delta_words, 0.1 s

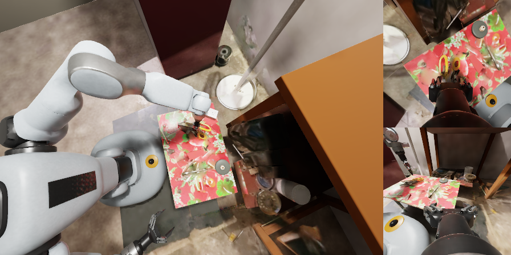R -117 752 -394, 70 59 40, 50 0 -87, 102. L 44 803 135, 2 99 -17, -34 -15 -93, 57. Camera 888, 0 99 15, 100 0 0

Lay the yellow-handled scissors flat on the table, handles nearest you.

L right 2 down 5 away 14 tipaway 1 ccw 2 open 1
